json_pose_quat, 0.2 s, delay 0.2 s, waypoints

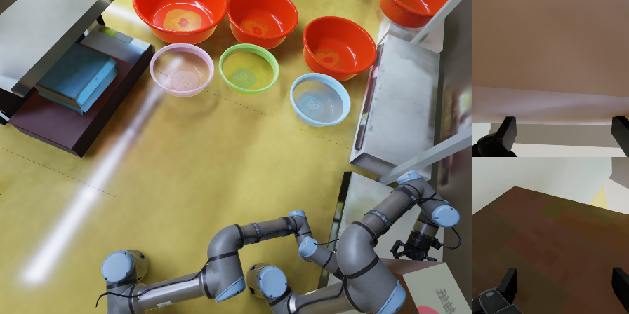R 79 -821 304, -85 23 -48, -53 -46 72, 88. L -4 -686 324, -47 -88 9, 16 2 99, 88. Camera 9 -20 1369, 41 -7 -91, 9 -99 12
{"right": {"position": [0.079, -0.821, 0.304], "rotation": [0.174, 0.707, -0.490, -0.480], "gripper": 0.088}, "left": {"position": [-0.004, -0.686, 0.324], "rotation": [0.702, 0.663, -0.123, -0.227], "gripper": 0.088}}

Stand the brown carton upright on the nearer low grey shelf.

{"right": {"position": [0.075, -0.823, 0.295], "rotation": [0.171, 0.704, -0.490, -0.485]}, "left": {"position": [-0.003, -0.691, 0.314], "rotation": [0.707, 0.659, -0.113, -0.231]}}
